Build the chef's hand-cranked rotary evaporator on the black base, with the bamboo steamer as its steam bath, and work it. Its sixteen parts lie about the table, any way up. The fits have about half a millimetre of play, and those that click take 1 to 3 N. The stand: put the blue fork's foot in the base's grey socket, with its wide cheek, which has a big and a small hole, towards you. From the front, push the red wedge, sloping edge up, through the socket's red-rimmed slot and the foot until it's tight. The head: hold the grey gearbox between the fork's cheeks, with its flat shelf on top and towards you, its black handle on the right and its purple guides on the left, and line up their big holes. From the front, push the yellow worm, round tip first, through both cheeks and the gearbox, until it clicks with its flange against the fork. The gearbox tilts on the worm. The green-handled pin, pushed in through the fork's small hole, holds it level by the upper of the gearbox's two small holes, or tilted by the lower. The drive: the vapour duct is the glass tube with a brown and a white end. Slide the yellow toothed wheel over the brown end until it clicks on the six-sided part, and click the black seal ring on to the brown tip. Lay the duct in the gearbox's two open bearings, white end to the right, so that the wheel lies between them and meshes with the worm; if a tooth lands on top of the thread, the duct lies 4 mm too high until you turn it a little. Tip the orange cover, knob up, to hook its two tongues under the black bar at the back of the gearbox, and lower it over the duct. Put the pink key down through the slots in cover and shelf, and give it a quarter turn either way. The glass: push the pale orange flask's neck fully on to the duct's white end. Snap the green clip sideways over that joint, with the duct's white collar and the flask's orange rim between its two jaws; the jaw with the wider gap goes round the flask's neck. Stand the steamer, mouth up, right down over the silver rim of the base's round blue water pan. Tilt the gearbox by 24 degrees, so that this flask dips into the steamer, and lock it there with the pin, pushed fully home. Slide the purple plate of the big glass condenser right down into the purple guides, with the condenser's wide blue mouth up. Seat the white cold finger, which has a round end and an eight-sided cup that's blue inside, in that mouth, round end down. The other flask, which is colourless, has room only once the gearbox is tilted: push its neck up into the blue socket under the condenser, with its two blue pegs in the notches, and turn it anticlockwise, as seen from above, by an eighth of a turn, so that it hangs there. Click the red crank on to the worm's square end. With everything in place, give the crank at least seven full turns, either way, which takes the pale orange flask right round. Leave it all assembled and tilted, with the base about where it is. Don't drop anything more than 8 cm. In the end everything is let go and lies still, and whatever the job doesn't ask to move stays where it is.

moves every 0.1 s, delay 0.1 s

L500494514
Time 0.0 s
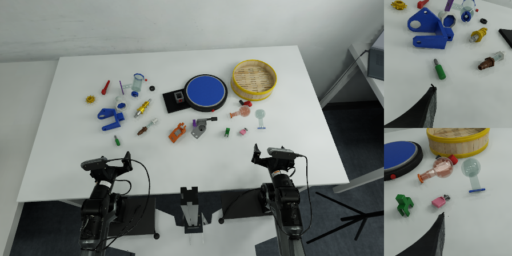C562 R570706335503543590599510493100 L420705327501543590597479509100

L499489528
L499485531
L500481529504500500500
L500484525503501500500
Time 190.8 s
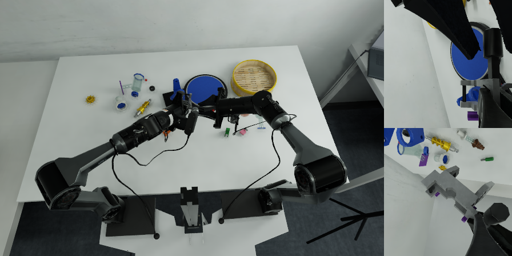C562 R501672358415548522486520403031 L490672363543558569474581447006

R500510504
R501509504
R502509503
R502509503
R502509503
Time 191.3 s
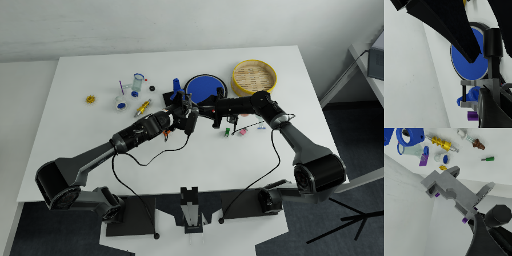C562 R501672358415548522486520403031 L490672363543558569474581447006

R501508503
R501505502
R501502501
hold
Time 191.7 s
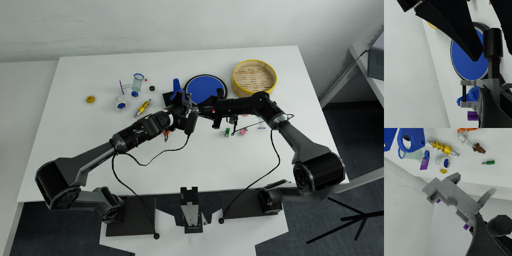C562 R501674359416549523485519403031 L490672363543558569474581447006

hold
hold
R500500500500500500475
R500500500500500500475
R500500500500500500488
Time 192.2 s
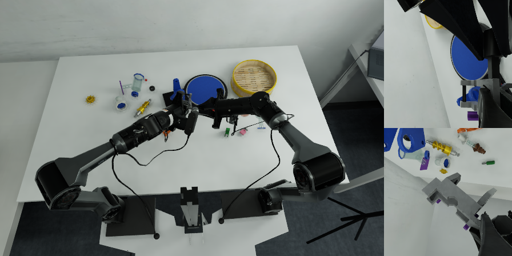C562 R501674359416549523485520403016 L491672363543559569474581447006

R500500500500500500491
R500500500500500500491
R500500500500500500491
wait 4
L500500500500500500515
L500500500500500500515
L500500500500500500512
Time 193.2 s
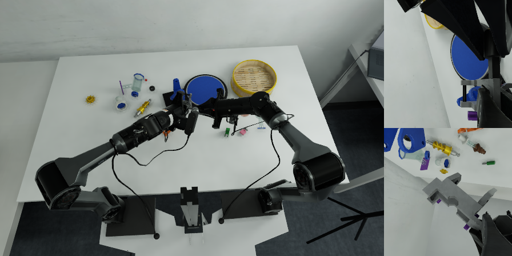C562 R501674359416550523485519403016 L491672363543558569474581448018

hold
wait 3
L497499497
L495496493
L490491487
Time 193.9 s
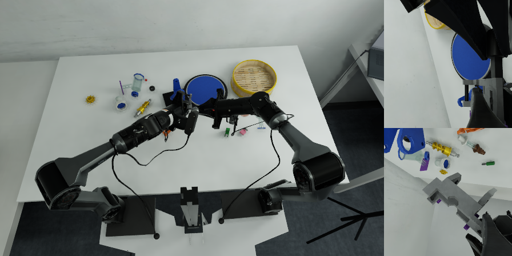C562 R501675359416550523485519403016 L491671362544558569474582448019

L486488482
L483487479
L483487478
L488493484
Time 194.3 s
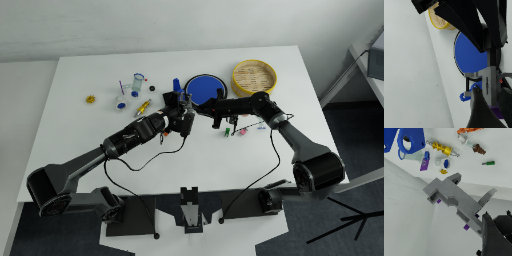C562 R501674359416550523485519403016 L487665357545556570475583449020

L492500491498499502500
L495505495498499502500
L496506497498499502500
L497505497
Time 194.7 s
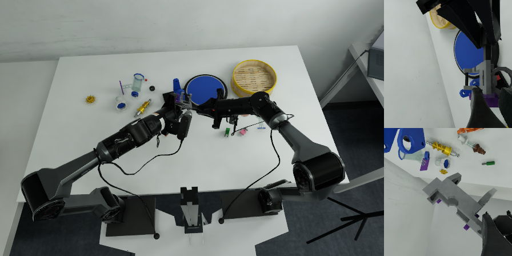C562 R501674359416550523485519403016 L486663355544557569475582449020

L497505498
L497504498
L498503499
hold
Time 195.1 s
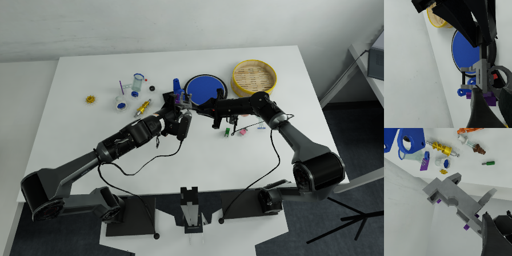C562 R501674359416550523485519403016 L485665354543558569474581448020

hold
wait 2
R498499509503498499490 L491501507497497500500
R497498517507497498490 L482502513494494499500
R496498528512494496490 L471502520489490498500
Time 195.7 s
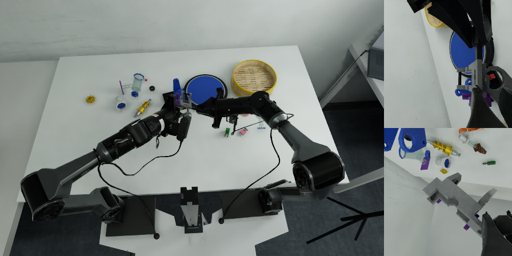C562 R500674360416549523486521403016 L484666355542560568475580446020

R495500535514493495490 L466499525487489496500
R496501532512494495490 L472497521489491496500
R497502533513494495490 L472494520489493493500
R497503535514493494490 L471492521488493490500
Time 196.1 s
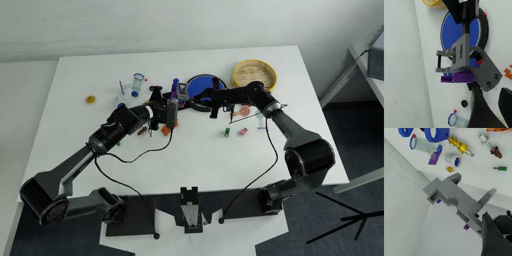C562 R498673370416549524493535407016 L473665361537567565486573433020

R498503530512494495490 L476492518490495491500
R498505531513493495490 L479486519492496487500
R497506534514493494490 L478481521492497484500
R498506527511494495490 L483483518495498487500
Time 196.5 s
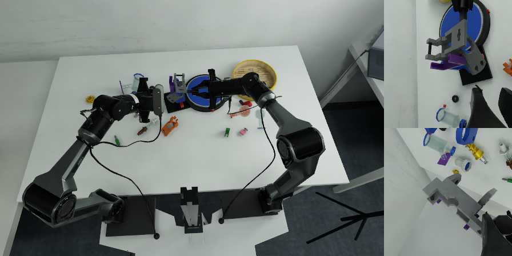C562 R496674382417549526503551414016 L463661367543568560503565424020

R499507527511494495490 L492492518493497486500
R499508530513493495490 L498503520490496485500
R499510532514492494490 L501511523486494483500
R499512530513492494490 L502515524485493482500
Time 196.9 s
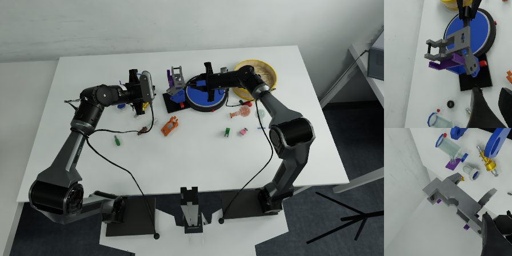C562 R494676393418549528511562423016 L461661372551566555517555418020

R500513525511494495490 L502515524485493482500
R500513521510495496490 L501515524485492483500
R501514514507496497490 L500513525486491483500
R501514510504498498490 L499512525486491482500
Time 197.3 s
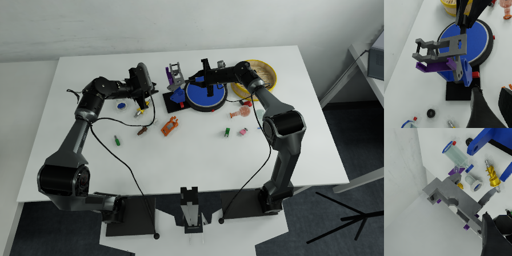C562 R494681399418551528520570431016 L462667379559564549534536413020

R501508505 L497511525487491482500
R501503503 L495510525487491482500
R501500503 L494509525488491483500
R501500503 L493509524489491484500
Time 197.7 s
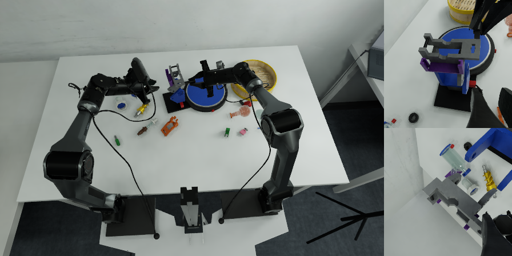C562 R494683400418551527521570432016 L461671385565559547547518413020

R501500503 L492507523490491485500
R501500502 L492506521492492486500
R501500502 L493503516495494490500
L494502513496495492500
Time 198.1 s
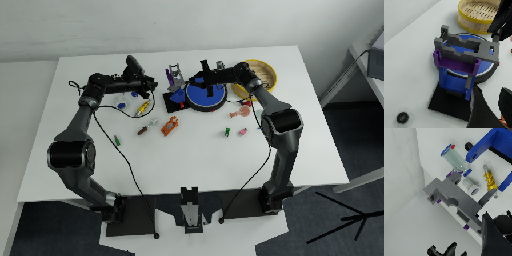C562 R494683400418551528520570432016 L458674392570553549557500418020

L494502512497496493500
L493502512496496493500
L494501510497497494500
L494501509498497495500
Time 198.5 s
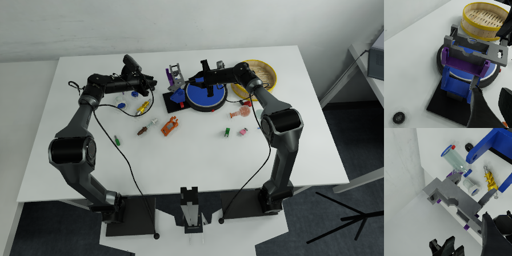C562 R494684400418551528520570432016 L457675395571550550561493421020

L494501509498497495500
L493502510498497494500
L494502509498498495500
L496500506499499497500
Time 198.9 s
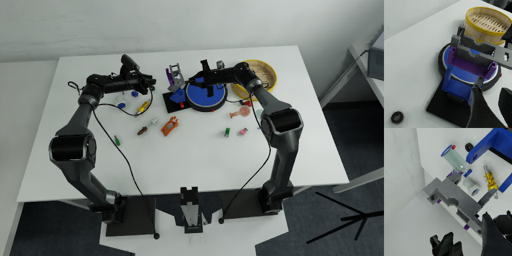C562 R494684400418551528520570432016 L456676397572548551563487423020

L497499504
L497498503
L497499503
L497499503
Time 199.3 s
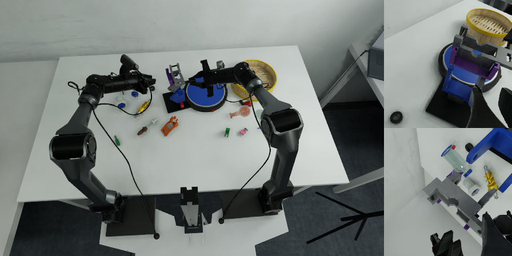C562 R494683401418550528520570432016 L456676397572547550562487423020

L498499503
L499499502
hold
hold
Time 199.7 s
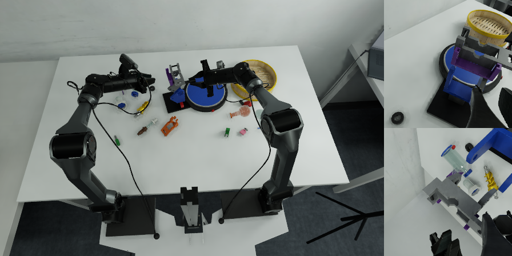C562 R494683401418550528520570432016 L455676398572547551563487423020

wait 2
R500502501
R500505503
R500508503
R500510502
R501511500
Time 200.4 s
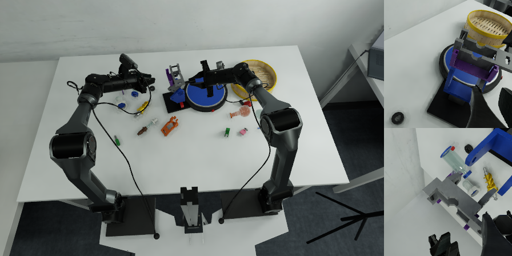C562 R494685401418550528520571432016 L455676398572547551563486423020

R501513498
R501514497
R501513496
R501510497
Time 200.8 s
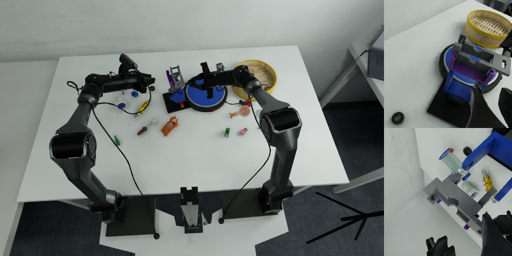C562 R494688401418550528520571433016 L455676398572547551563486423020

R500508497
R500508498
R500509498
R500510498
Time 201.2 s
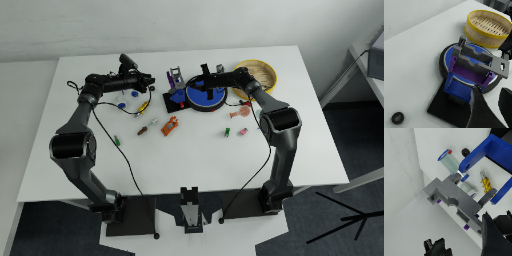C562 R494690401418550529520571433016 L455676398572547551563486423020

R500510497
R500510497
R500508497
R500506497
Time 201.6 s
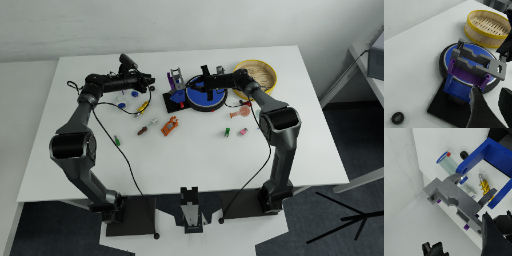C562 R494692401418550529520571433016 L455676398572547551563486423020

R500504497
R500504497
R500504497
R500504497
R500504498
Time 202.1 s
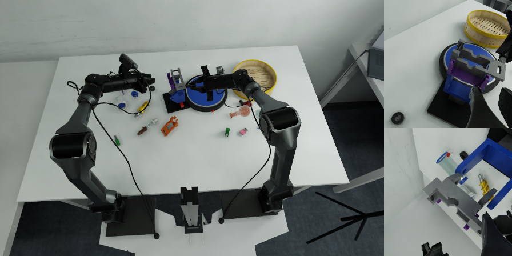C562 R494692401418550529519571433016 L455676398572547551563486423020

R500503498
R500503498
R500503498
R500503498
R500503498
R500503498
R500502498
R500502498
R500502499
R500502499
R500502499
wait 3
R500497499
R499494498
R500494498
R499495498
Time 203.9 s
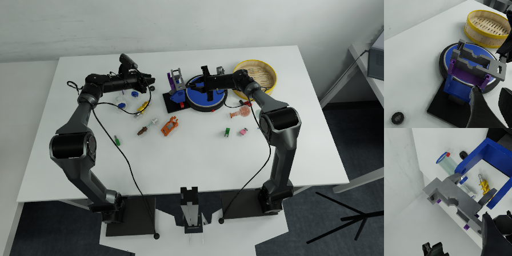C562 R494692401418550529519571432016 L455676398572547551563486423020

R499495499
R499495500
R500496500
R499494501
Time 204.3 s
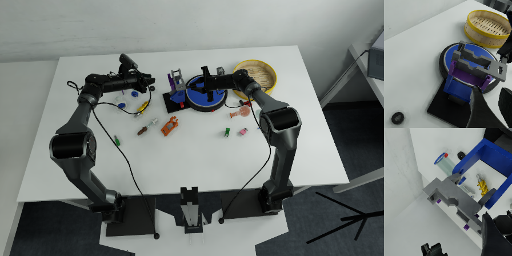C562 R495692401419551529519570431016 L455676398572547551563486423020

R498494500
R498494500
R499494500
R499495501
R499495501
R499495500
R499496500
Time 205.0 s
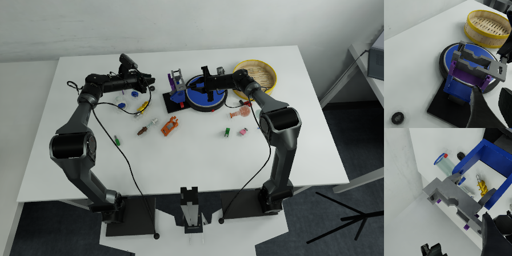C562 R495692401419551529520570431016 L455676398572547551563486423020

R499496500
R500496501
R499497500
R499497499501499501490
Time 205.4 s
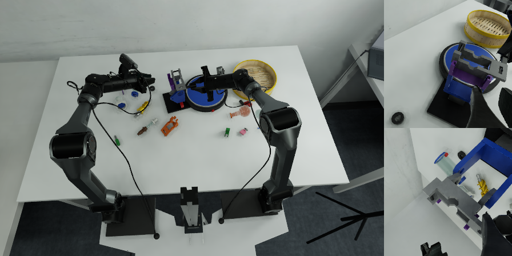C562 R494692401419551528520570432016 L455676398572547551563486423020

R500498499
R500498499
R499498499
R499498499
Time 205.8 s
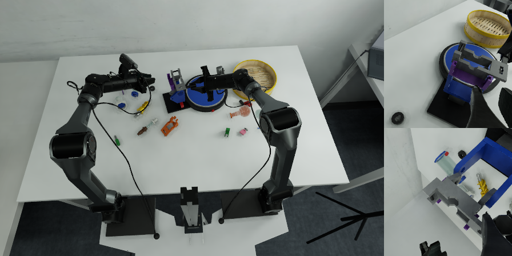C562 R494692401419551528521571433016 L455676398572547551563486423020

R499498499
hold
hold
hold
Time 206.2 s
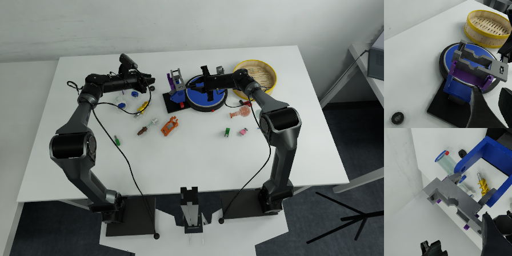C562 R494691401418550528521571433016 L455676398572547551563486423020

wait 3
R501502500
R501504500500501500490
R501506500
R501508500
R502507501
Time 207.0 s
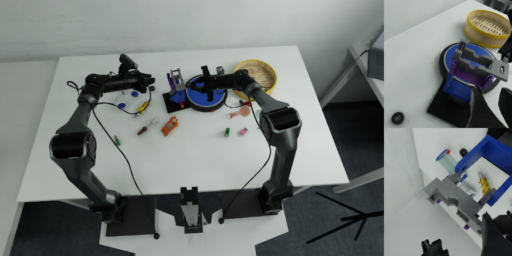C562 R494691400418549528519572433016 L455676398572547551563486423020

R502507501
R502507501
R502507501
R502507501
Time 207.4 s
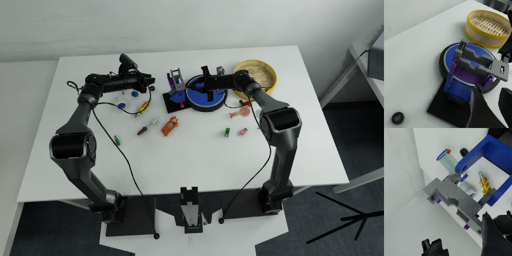C562 R494691400417549529519572433016 L455676398572547551563486423020

R502507501
R502506501
R502505501
R501504501
R501503501
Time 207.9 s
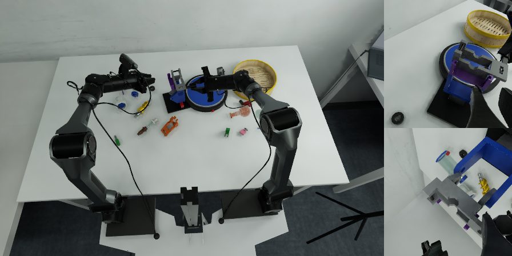C562 R494692400418549529519571433016 L455676398572547551563486423020

R501502501
R501502501
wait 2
R500501500
R500499499
hold
R501499499
R501499498
R501499498
R500499497
R500498497
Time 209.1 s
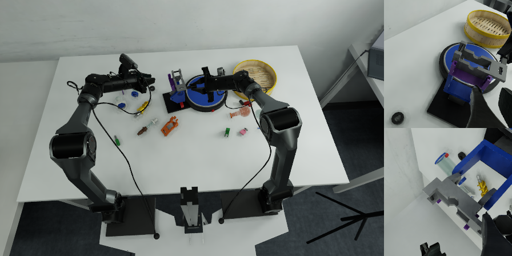C562 R495693401419550529519571433016 L455676398572547551563486423020

R499499498
R498499500
R498499500
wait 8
R499498500
R500498500
hold
hold
R499502499
R499506499
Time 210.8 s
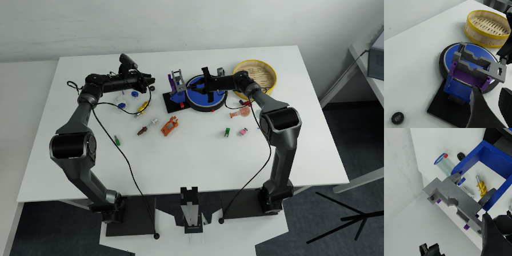C562 R495693401419550529520571433016 L455676398572547551563486423020

R499506500
R500509500
R500511500
R500510500
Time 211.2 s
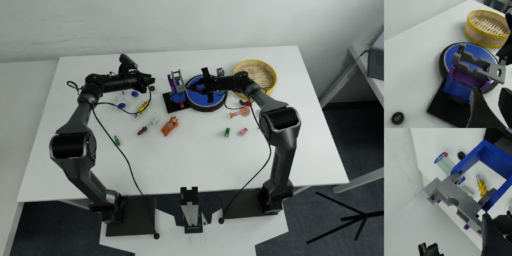C562 R494694401418549529520572433016 L455676398572547551563486423020

R500511500499500500490
R499512500
R500510500
R500507500
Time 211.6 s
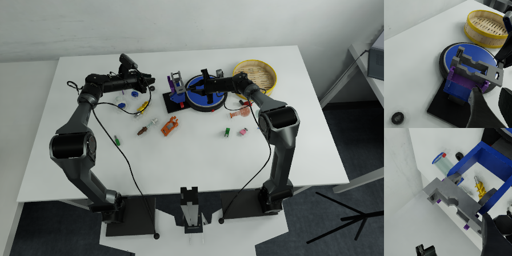C562 R494697401418549528520572433016 L455676398572547551563486423020

R500505500
R501504500
R501504500
R501504500
R501504500
R501503500
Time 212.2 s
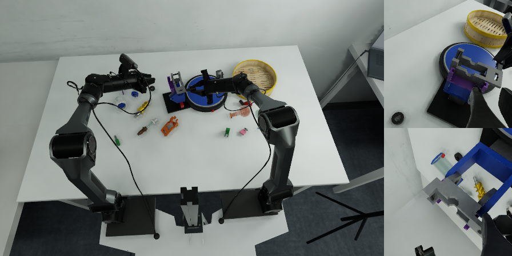C562 R494697401417549528520572433016 L455676398572547551563486423020

R501503500
R501502500
hold
hold
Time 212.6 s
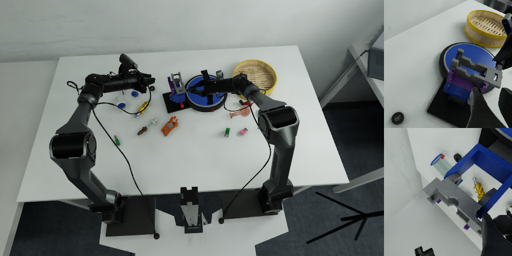C562 R494698401418549528520571433016 L455676398572547551563486423020

hold
hold
R499501500
R499502499500500499490
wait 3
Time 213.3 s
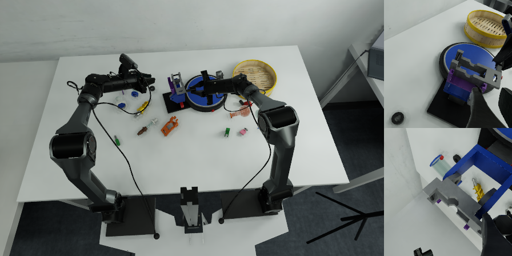C562 R494698400418550528520571433016 L455676398572547551563486423020

hold
L499509497497500503506
L498519495493500505506
L493532492488499509500
L489541489485498512500
